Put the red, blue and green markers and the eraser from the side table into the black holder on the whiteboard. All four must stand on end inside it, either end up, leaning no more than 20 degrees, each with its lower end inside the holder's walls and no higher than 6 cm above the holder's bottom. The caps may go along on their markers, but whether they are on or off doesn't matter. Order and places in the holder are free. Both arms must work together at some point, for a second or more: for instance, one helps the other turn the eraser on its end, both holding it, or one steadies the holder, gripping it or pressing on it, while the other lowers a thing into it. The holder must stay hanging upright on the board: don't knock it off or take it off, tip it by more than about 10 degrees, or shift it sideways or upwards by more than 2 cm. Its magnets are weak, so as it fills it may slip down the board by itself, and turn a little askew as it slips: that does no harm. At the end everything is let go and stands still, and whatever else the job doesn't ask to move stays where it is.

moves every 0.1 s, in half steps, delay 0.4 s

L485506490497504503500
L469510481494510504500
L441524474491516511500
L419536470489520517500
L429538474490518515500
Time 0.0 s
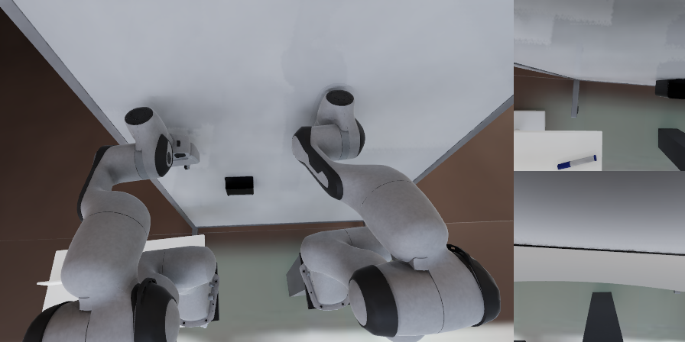C563 R547705365500600499599500511079e560620251 L420704352501600501599499513078e436620237

L426548479489520517500
L424554485490522520500
L419562487489524522500
L415570487487526521500
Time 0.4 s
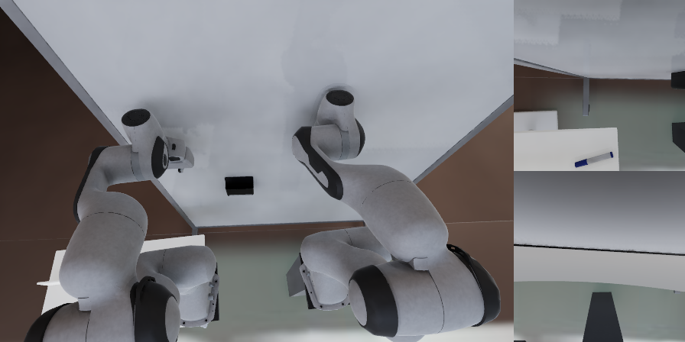C563 R547705365500600499599500511079e560620251 L412706349494600498600506505078e436620237

L415574487485528520500
L417576486485528520500
L422580486484530517500
L425582483483530515500
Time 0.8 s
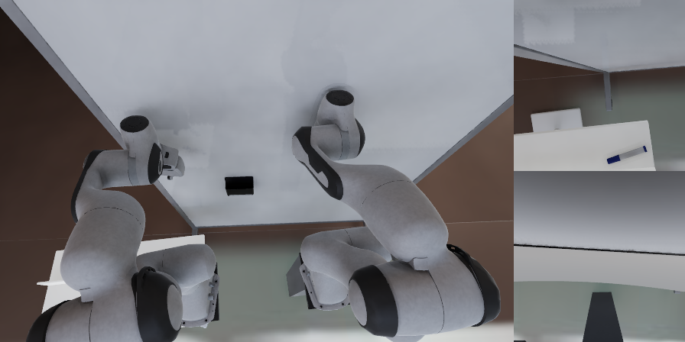C563 R547705365500600499599500511079e560620251 L401712347483598496598517494078e437619241

L429582482482530512500
L433586479482532512500
L435590478481532510500
L441592476482532508500
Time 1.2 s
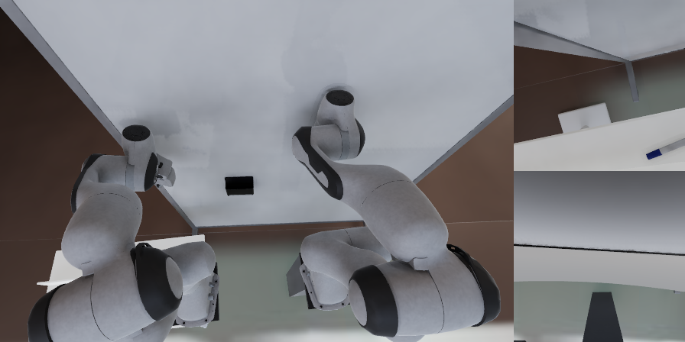C563 R547705365500600499599500511079e560620251 L389721346472596493594526479078e436616250

L446596474481532505500
L449598471480532503500
L453600468478532500500
L458600466479532498500
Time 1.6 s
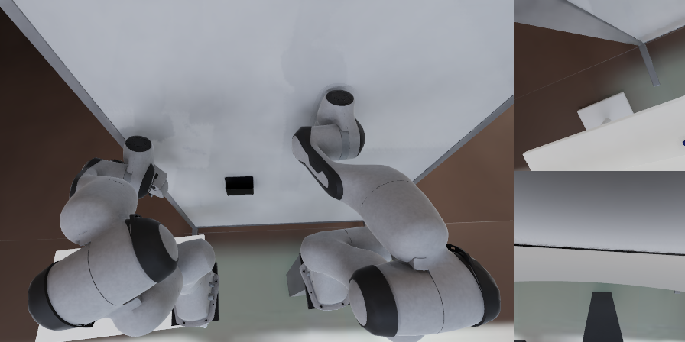C563 R547705365500600499599500511079e560620251 L380732343463593491588531463078e433614261

L460600467480530496500
L460598467480528496500
L470574479486518497500
L473576476487518495500
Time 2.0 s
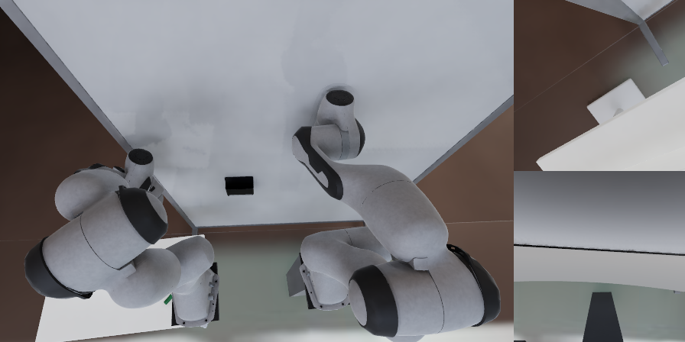C563 R547705365500600499599500511079e560620251 L373745338459591488579528446078e426614273

L474578472487520495500
L473588461485524494500
L479572468490516494500
L481576462489516491500
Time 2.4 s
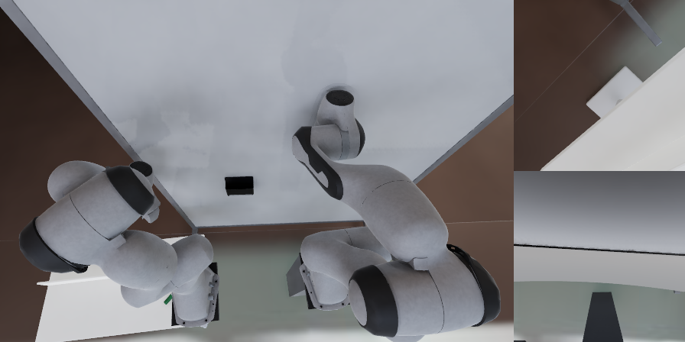C563 R547705365500600499599500511079e560620251 L369755333459590486571522433078e418616284

L482578458489520489500
L482584449487524488500
L486570460489516489500
L489570452490516487500
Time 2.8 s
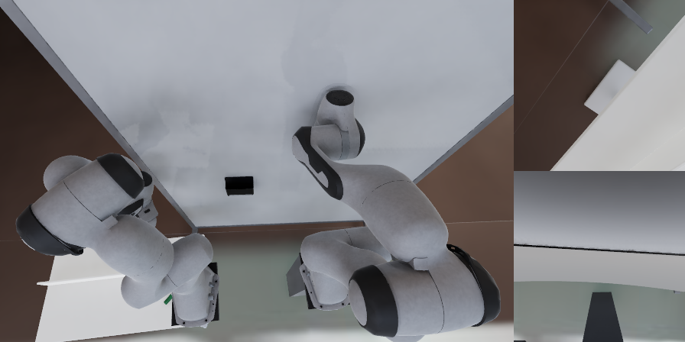C563 R547705365500600499599500511079e560620251 L366765328459590484563515424078e411619292

L491570447491520486500
L492572434490522483500
L495570421489522478500
L498564413491524475500
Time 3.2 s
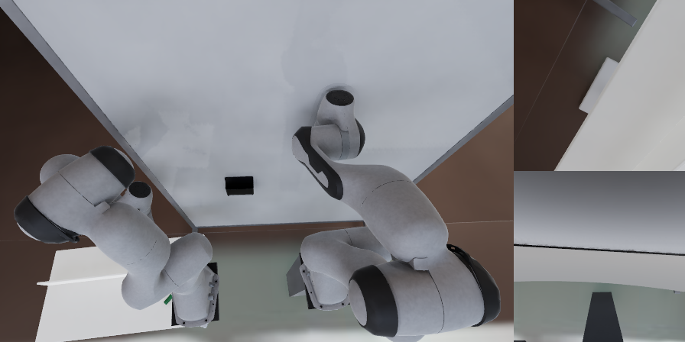C563 R547705365500600499599500511079e560620251 L365774321462591483555508417078e403624298

L501556416493522475500
L506540414496522473500
L512526412499522470500
L513514419500518472500
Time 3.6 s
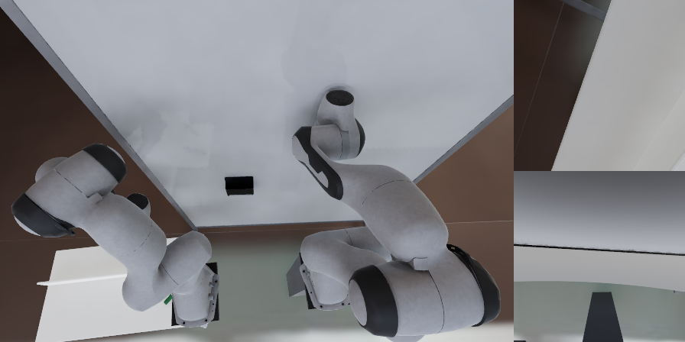C563 R547705365500600499599500511079e560620251 L365782311467593483542499409078e396629301

L515494420505516472500
L519478421506516468500
L521470426507516471500
L525444422512518466500
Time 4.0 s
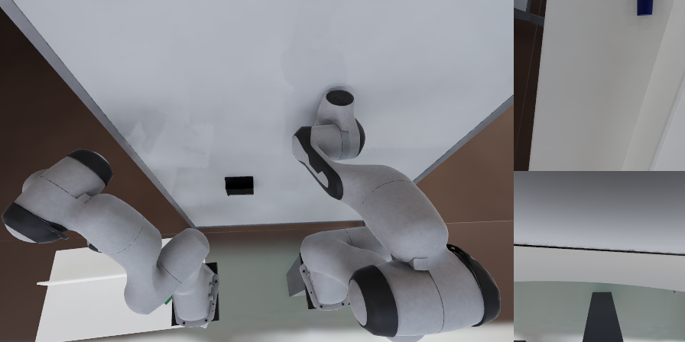C563 R547705365500600499599500511079e560620251 L366786298477596485530492405078e388632298

L531418418517520464500
L532400425519518464500
L529392432518514471500
L526404452517510479500
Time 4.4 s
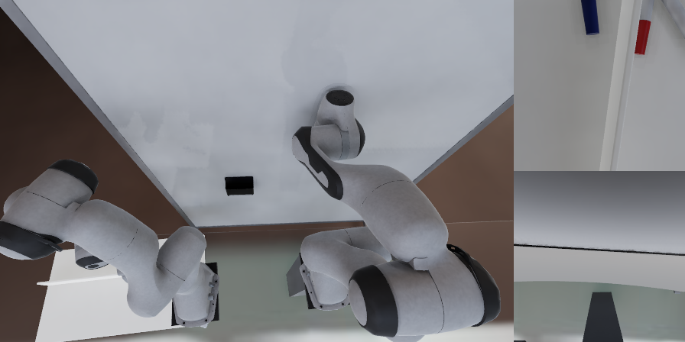C563 R547705365500600499599500511079e560620251 L370783287493599489522491403078e385632290

L523420468516508483500
L517448483510506491500e532480491
L513472490504506495500e519488501
L509488495
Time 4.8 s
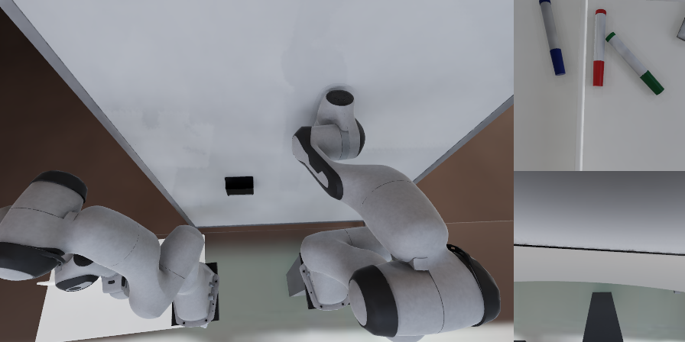C563 R547705365500600499599500511079e560620251 L375769275511599498514496401078e387628282

L510496506
L511498511
L512498507
L511498504
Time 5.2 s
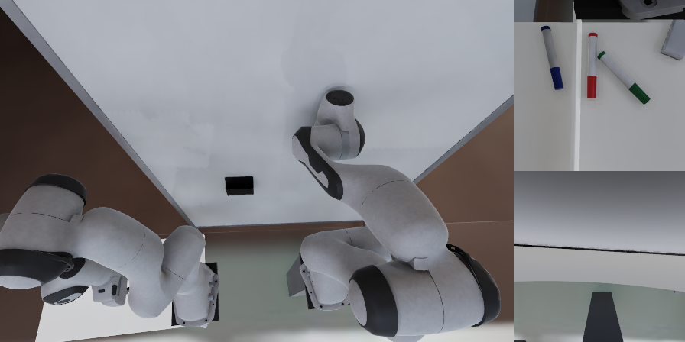C563 R547705365500600499599500511079e560620251 L376763272515599501512499401078e391625280

L507498503
hold
hold
hold
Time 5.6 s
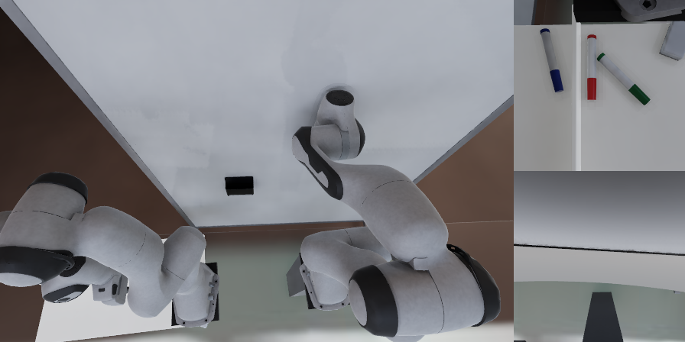C563 R547705365500600499599500511079e560620251 L377763273516599501510499401078e391625281

hold
hold
hold
hold
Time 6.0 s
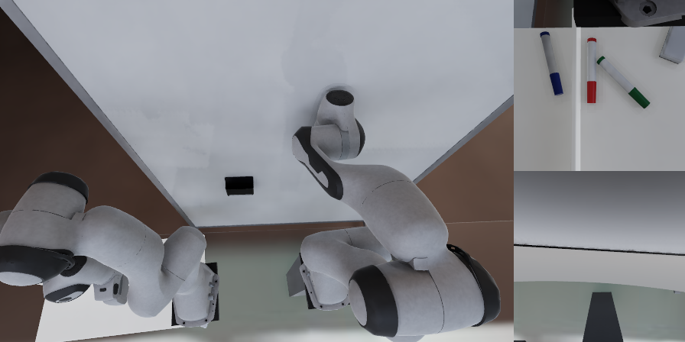C563 R547705365500600499599500511079e560620251 L377762273516599501511499401078e392625281

hold
hold
hold
L509516489499502497500
L517532479498502495500
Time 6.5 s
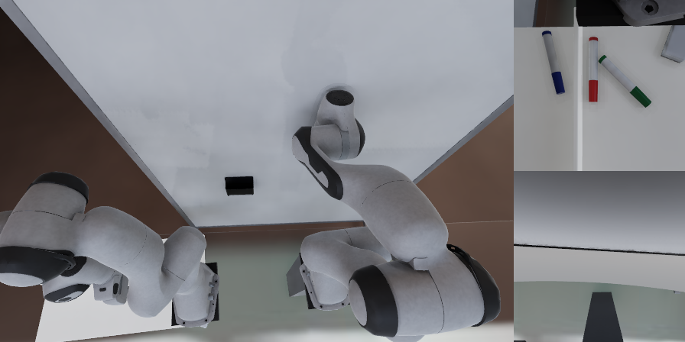C563 R547705365500600499599500511079e560620251 L377762273515599501511500401078e392624280

L528554462497504492500
L538574448494506489500
L537572450493506486500e422552495
L544580451493508484500e414560489
L545584451494510483500
L549590447494512483500
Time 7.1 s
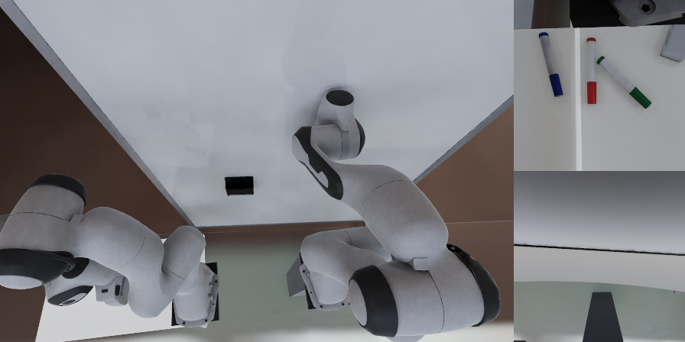C563 R547705365500600499599500511079e560620251 L379765271515599501508500400078e389626279

L541572458495508485500
L542572461500510483500
L539576462503512482500
L541586458504516480500
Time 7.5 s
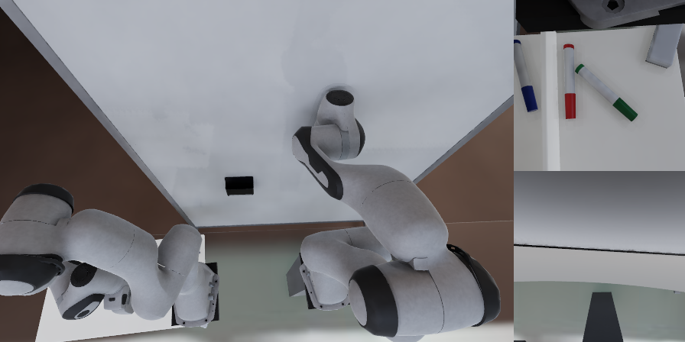C563 R547705365500600499599500511079e560620251 L385775264520598498503497400078e381631276

L529574464503512482500
L533578460503514477500
L536584458502516475500
L540590454500518472500
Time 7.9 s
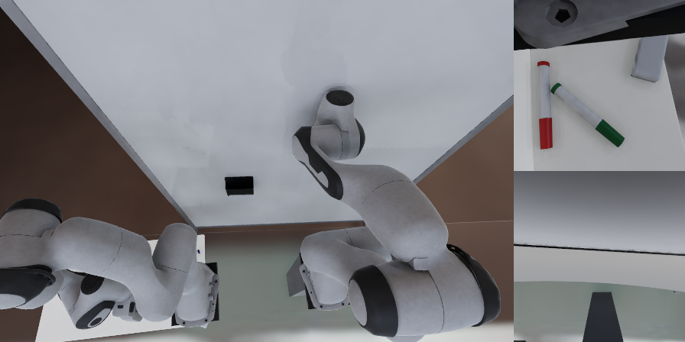C563 R547705365500600499599500511079e560620251 L391782259526596496498497400078e373638270

L534578464501516477500
L533576466501516477500
L532570470502514479500
L529566471504514480500
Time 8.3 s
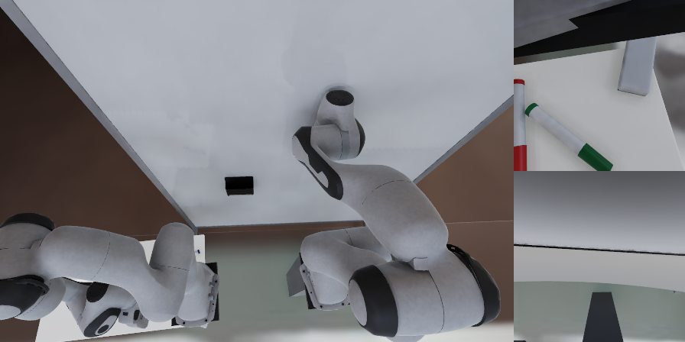C563 R547705365500600499599500511079e560620251 L396790253534594494492497400078e365648267

L526560474505512483500
L521550480504510484500
L519546486506506485500e472572500
L515540489506506485500
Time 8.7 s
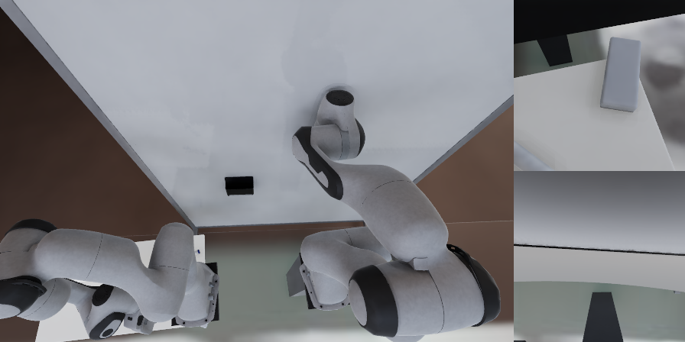C563 R547705365500600499599500511079e560620251 L401798248541591490485496401078e359659267

L516536487503504486500
L515534484502504486500
L515536489501504487500
L514536491501504487500
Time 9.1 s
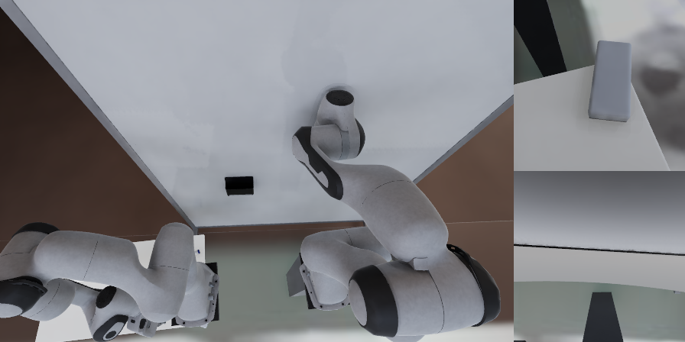C563 R547705365500600499599500511079e560620251 L403802246545589490481498402078e356665267

L513534494501504487500
L510528496500502489500
L508526497501502492500
L507522499500502494500
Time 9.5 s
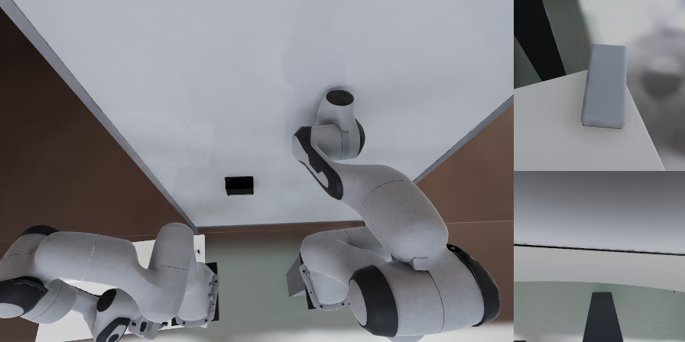C563 R547705365500600499599500511079e560620251 L404804244548587489480499402078e354669267

L506520500500500494500
L506520500500500494500
L506518500500500494500
L506516500
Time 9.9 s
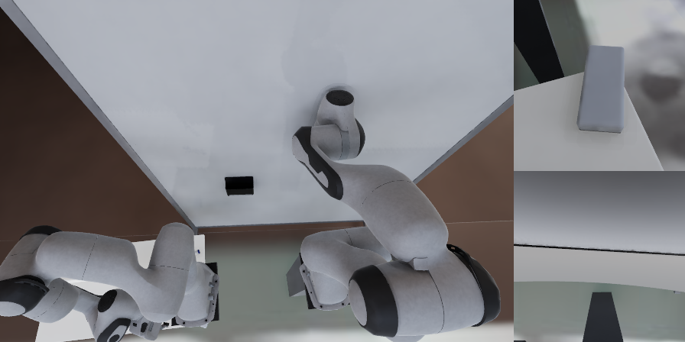C563 R547705365500600499599500511079e560620251 L405805243549586489479499402078e353672268

L504510501
L501504503
L499500504
L496496505
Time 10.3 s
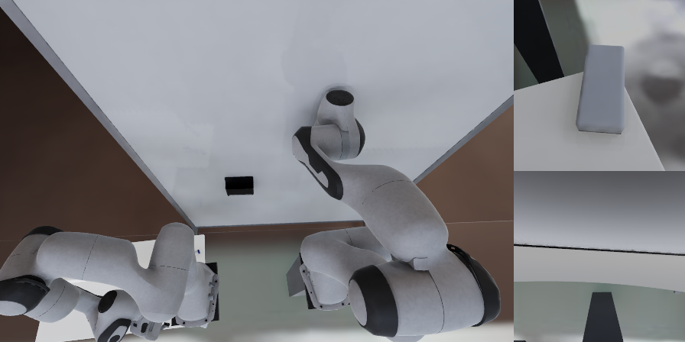C563 R547705365500600499599500511079e560620251 L406807243551585489479500402078e353675268

L496496505
L496496505
L496496505
L497496503
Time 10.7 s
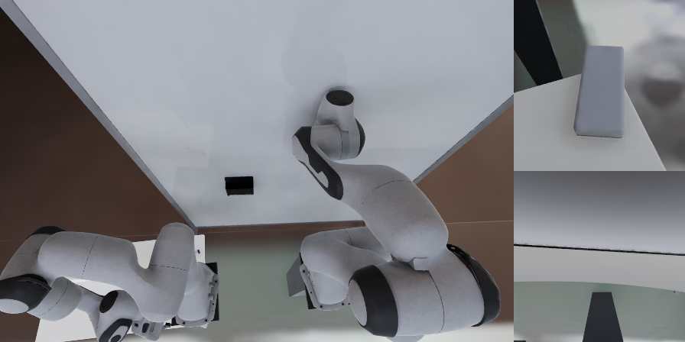C563 R547705365500600499599500511079e560620251 L406808243553584489479500402078e352677269

L495496502
L496494500
L496494500
L498496499
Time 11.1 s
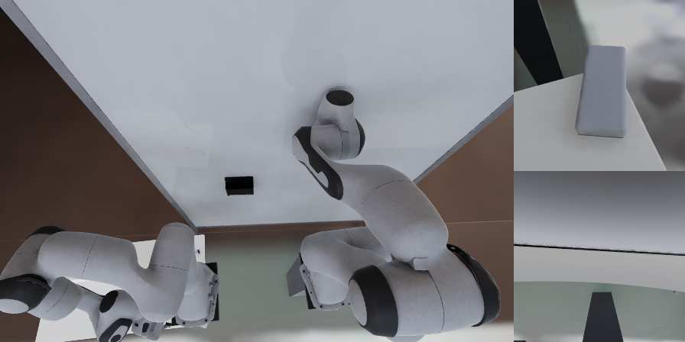C563 R547705365500600499599500511079e560620251 L406808243553584489480500402078e352677269

L502496501
L504496500
L506496500
L506496500
